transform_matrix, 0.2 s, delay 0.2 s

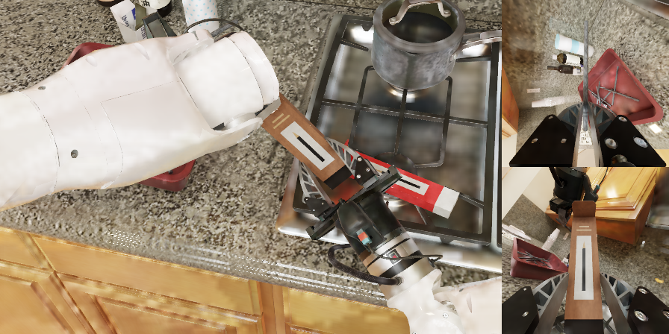R 534 -31 145, 78 56 26, 37 -76 53, 46. L 611 185 245, 71 39 -59, -45 -39 -80, 7. Camera -13 -19 839, 60 9 -79, 6 -100 -7
right matrix: -0.497 0.373 0.783 0.534 0.315 -0.763 0.564 -0.031 0.808 0.527 0.262 0.145; gripper: 0.046
left matrix: 0.540 -0.452 0.710 0.611 -0.835 -0.389 0.388 0.185 0.101 -0.803 -0.588 0.245; gripper: 0.007

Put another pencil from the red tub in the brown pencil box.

right matrix: -0.497 0.372 0.784 0.533 0.316 -0.764 0.563 -0.031 0.808 0.527 0.262 0.145; gripper: 0.031
left matrix: 0.364 -0.561 0.744 0.598 -0.920 -0.095 0.379 0.176 -0.142 -0.823 -0.551 0.284; gripper: 0.000
